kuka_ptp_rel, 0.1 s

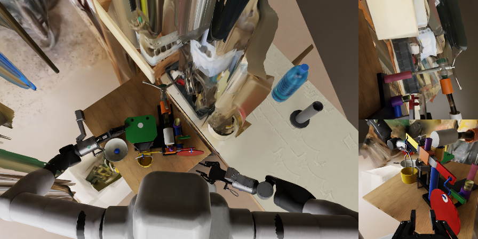R joints -8 82 -59 -119 31 -33 8, 203 -87 71, 33 91 -26, 94 -34 0, 24. L joints -26 69 78 -79 -121 18 -66, 369 219 72, 48 -88 6, -16 -2 99, 3. Camera 46 10 1223, 30 -1 -95, 3 -100 1

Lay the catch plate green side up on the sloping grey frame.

R: PTP_REL {A1 0.03, A2 0.01, A3 -0.01, A4 0.02, A5 0.00, A6 0.06, A7 0.00}
R: GRIP(24.4)
L: PTP_REL {A1 0.06, A2 -0.05, A3 0.05, A4 0.00, A5 0.01, A6 -0.03, A7 -0.04}
L: GRIP(0.0)
